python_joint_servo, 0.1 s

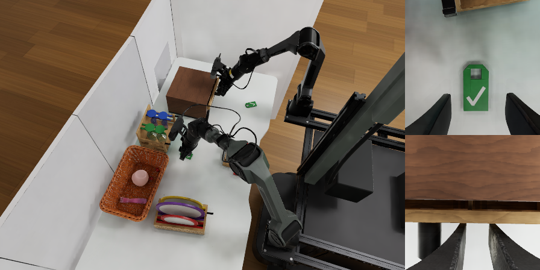R joints 3 98 -51 -7 22 9, 383 -291 101, 43 0 -90, 3 -100 1, 18. L joints -35 131 -100 11 49 -33, 439 50 60, 25 -2 -97, -10 -100 0, 48. Camera 206 568 1107, 15 -50 -85, -96 -29 0
right.servo_j([0.056, 1.716, -0.894, -0.122, 0.384, 0.150])
right.gripper.move(0.018)
left.servo_j([-0.612, 2.292, -1.751, 0.200, 0.859, -0.585])
left.gripper.move(0.048)

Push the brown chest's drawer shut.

right.servo_j([0.045, 1.733, -0.937, -0.095, 0.401, 0.132])
right.gripper.move(0.017)
